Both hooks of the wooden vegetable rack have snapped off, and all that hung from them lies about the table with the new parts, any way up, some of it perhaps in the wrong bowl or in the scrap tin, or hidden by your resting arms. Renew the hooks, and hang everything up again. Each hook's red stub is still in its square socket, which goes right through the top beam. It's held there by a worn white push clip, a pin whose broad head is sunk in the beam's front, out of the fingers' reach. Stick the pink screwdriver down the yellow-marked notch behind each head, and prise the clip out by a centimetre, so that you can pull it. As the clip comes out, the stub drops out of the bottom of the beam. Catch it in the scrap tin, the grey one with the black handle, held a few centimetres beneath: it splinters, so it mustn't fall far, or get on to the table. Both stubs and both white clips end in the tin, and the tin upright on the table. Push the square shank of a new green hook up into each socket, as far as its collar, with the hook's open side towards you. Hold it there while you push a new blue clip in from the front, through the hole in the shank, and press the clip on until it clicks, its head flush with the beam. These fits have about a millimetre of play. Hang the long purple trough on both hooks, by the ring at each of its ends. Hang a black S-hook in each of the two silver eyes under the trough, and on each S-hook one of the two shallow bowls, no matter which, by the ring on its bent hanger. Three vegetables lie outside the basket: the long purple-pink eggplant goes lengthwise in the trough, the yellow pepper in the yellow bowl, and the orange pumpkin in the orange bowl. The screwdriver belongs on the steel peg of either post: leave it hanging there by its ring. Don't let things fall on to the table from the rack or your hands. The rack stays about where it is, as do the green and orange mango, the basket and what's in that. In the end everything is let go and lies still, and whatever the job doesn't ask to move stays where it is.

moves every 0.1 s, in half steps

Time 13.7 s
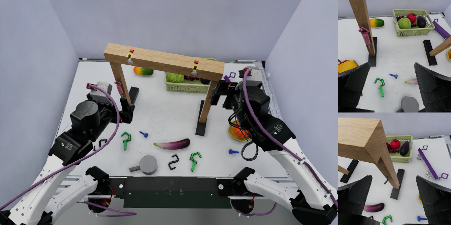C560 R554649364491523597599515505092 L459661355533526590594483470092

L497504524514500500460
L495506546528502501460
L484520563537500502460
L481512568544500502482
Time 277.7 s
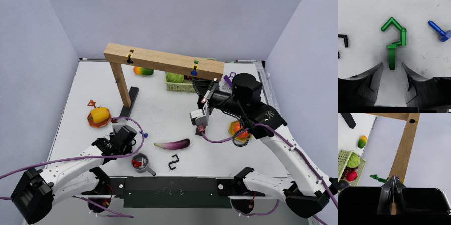C560 R520638359417526549475404508000 L450731340495581558599499510038

L500514507
L501510506
L503506507
L503502507
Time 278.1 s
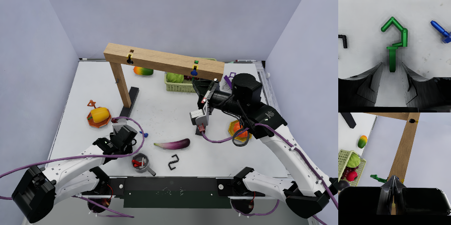C560 R520638359417526549475404508000 L450732340495582558599499511038

L502502504
L502502504
L502502504
L502502504
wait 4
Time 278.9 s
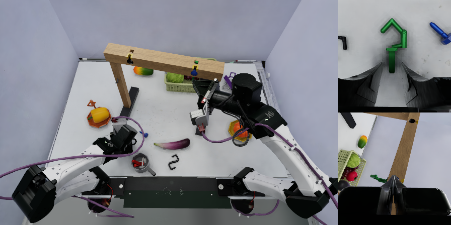C560 R520638359417526549475404508000 L450732341495581558599499510038

hold
hold
L499502497500500500462
L499500497500500500462
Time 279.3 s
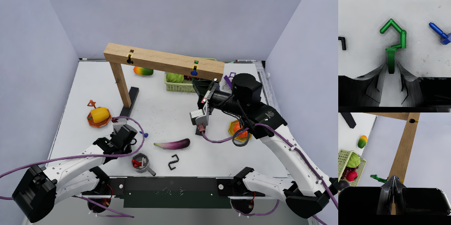C560 R520638359417526549475404508000 L451733341495581558599499510018

L499500497500500500477
L498500499500500500490
L499502497499500502490
L499502497499500502490
L498476496
L496450495
L498430499500500500490
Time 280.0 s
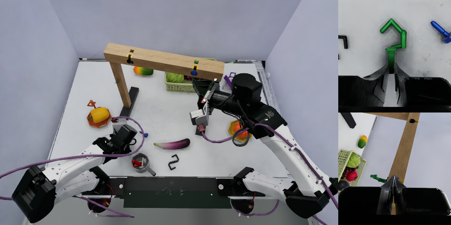C560 R520638359417526549475404508000 L450731340494582557599500510012

L506414506505500496490
L506434509505500496490
L502462501
L496488495
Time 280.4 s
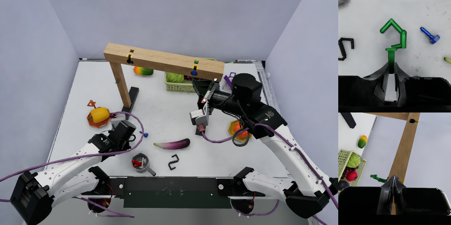C560 R520638359417526549475404508000 L451724341496581559599498510012

L494496494496500502490
L497500498
L495502497498498503490
L498502496
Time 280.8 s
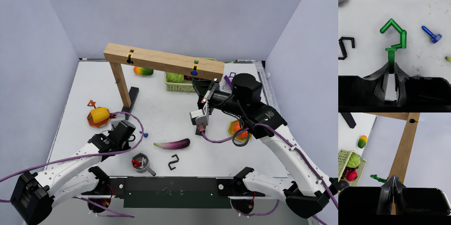C560 R520638359417526549475404508000 L451724341496581558599498510012

L498500496
L497498498
L496498500
L496498500
L497498498
L497498498
L497498498
L496498500
L497498498
L497498498
L497498498
L496498500
R496500491507500516535 L517490492491498487490
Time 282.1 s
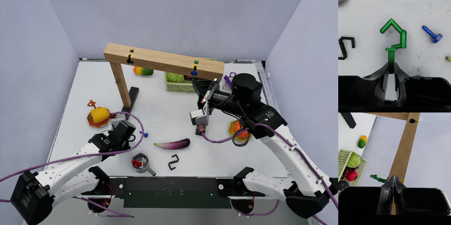C560 R520638359417526549475404508003 L451724341496582558600498510012

R492500483516502531535 L537482486483498475490
R489518465520500543528 L558464482477496462490
R492514453524500553500 L571442488476492452490
R498486466523502545500 L559444492483492459490
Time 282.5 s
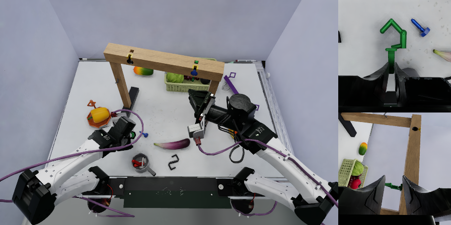C560 R518650353413514547487401505035 L457721339507587549598485511012

R503484469522502547500 L556444490481492459490
R505488470521502549500 L556446486478492460490
R506506471517502541500 L551448490480490464490
R508514465515500540500 L556438493482490461490
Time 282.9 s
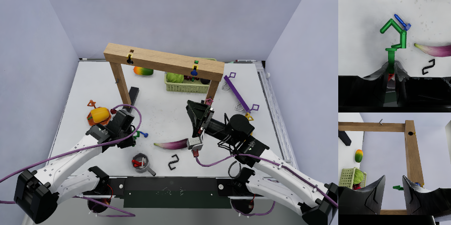C560 R517657348411498546502400499035 L464716339520588542594471516012

R513506464517502544500 L557438488481490459490
R516504467515502540500 L550440489483492463490
R517514466512500538500 L555432492481492459490
R518510467512500538500 L559430489477492457490
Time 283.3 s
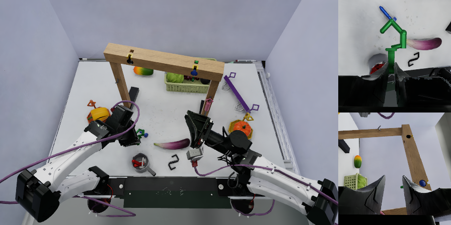C560 R517665342411485544515401495035 L469710338533588536588458522012

R518508471510500532500 L550436491480492464490
R495500490504500519500 L556428490479492458490
R474484512503502511500 L561420489477492455490
R476480516502502508500 L567408490471490449490
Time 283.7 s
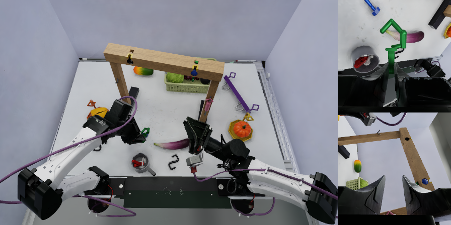C560 R515671339411480541520402495035 L476703338546584529579446530012

R482482514500502507500 L572400491470492446490
R501462506504504512500 L571396488468492445490
R509446501508504517500 L570394487467494444490
R507454500506504513500 L567388488465494443490
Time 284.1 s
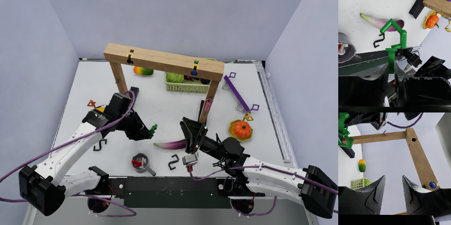C560 R513673340411482542518402496035 L484693338562576521564436542012

R506458501504502512500 L565384491466494441490
R504460500504502512500 L564378495469496440490
R503462502505502510500 L561372496469498440490
R503462502505502510500 L559366499469500440490
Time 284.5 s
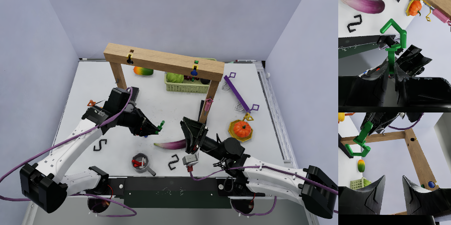C560 R513672340411481542519402496035 L492682338577562513547431555012

R503464502504502509500 L554364501468500442490
R503464502504502509500 L540388497478502453490
R503464502504502509500 L533394497479502458490
R503464502504502509500 L527400495481504462490
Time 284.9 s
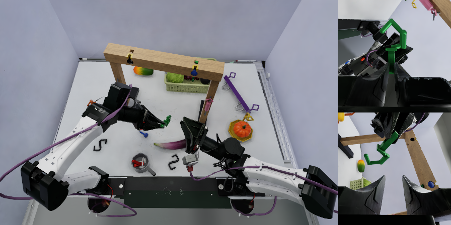C560 R513672340411481542519402496035 L497672338587549508533431564012

R503464502504502509500 L525400497483504463490
R503464502504502509500 L523406498485506467490
R503468502504502509500 L518416497488506471490
R503482502501502506500 L515422495491506473490
